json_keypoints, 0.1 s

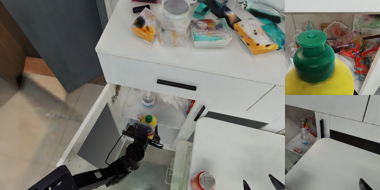R 264 -344 179, 89 33 -32, 34 -94 -2, 84. L 435 16 67, 95 -20 -22, -21 -98 -2, 61. Camera 153 -10 788, 50 9 -86, 17 -99 0
{"right": {"points": [157.2, -383.8, 216.9, 245.8, -295.0, 179.7, 281.8, -393.0, 177.9]}, "left": {"points": [320.5, 40.3, 93.4, 426.4, -23.7, 66.2, 443.6, 55.8, 67.6]}}

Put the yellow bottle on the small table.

{"right": {"points": [157.1, -383.6, 216.7, 245.8, -294.9, 179.4, 281.6, -393.0, 177.7]}, "left": {"points": [316.5, 34.3, 119.0, 421.1, -27.3, 92.0, 438.0, 36.0, 92.7]}}
